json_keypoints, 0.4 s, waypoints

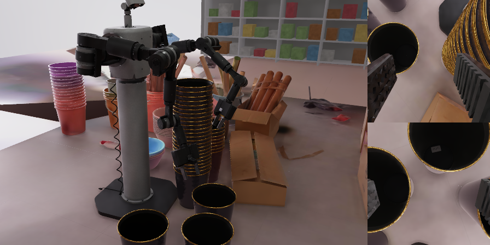R 496 -328 461, 37 -20 -91, -45 -89 1, 80. L 533 6 609, -34 -32 -89, -69 72 1, 47. Camera 953 -1671 1252, -33 88 -34, 94 35 0
{"right": {"points": [451.6, -303.2, 569.6, 518.6, -283.2, 460.1, 473.5, -372.1, 461.6]}, "left": {"points": [573.5, 44.2, 715.5, 509.6, 30.4, 609.4, 555.7, -18.1, 609.1]}}

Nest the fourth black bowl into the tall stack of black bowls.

{"right": {"points": [444.1, -311.2, 597.5, 512.1, -290.6, 488.7, 466.2, -379.4, 489.1]}, "left": {"points": [573.4, 44.1, 715.5, 509.1, 30.8, 609.5, 556.0, -18.6, 609.1]}}
